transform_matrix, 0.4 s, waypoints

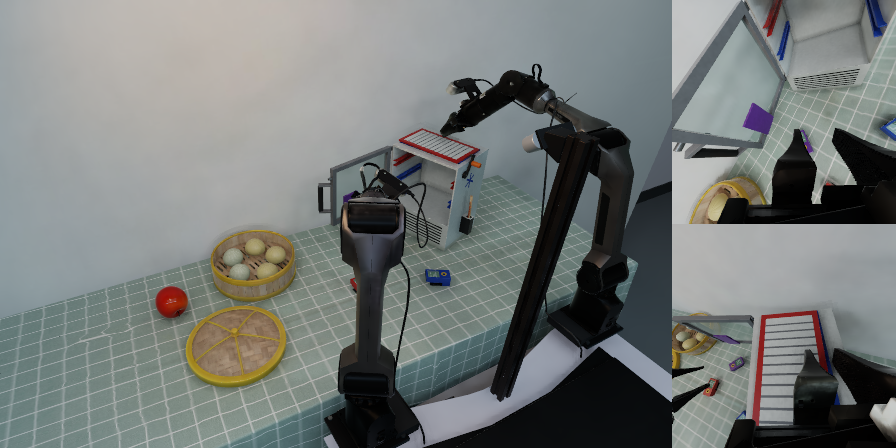R 498 -236 307, 64 29 -71, 31 -94 -11, 31. L 390 39 172, 60 -48 -64, -79 -46 -39, 47. Camera -441 580 841, 73 -37 -58, -45 -89 0
right matrix: 0.702 0.312 0.641 0.498 0.153 -0.944 0.292 -0.236 0.696 -0.106 -0.710 0.307; gripper: 0.031
left matrix: 0.111 -0.793 0.599 0.390 -0.746 -0.465 -0.477 0.039 0.656 -0.394 -0.643 0.172; gripper: 0.047

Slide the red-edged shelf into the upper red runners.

right matrix: 0.700 0.320 0.639 0.497 0.161 -0.942 0.295 -0.235 0.696 -0.104 -0.711 0.309; gripper: 0.032
left matrix: -0.085 -0.674 0.734 0.425 -0.777 -0.417 -0.472 0.034 0.624 -0.610 -0.488 0.222; gripper: 0.046
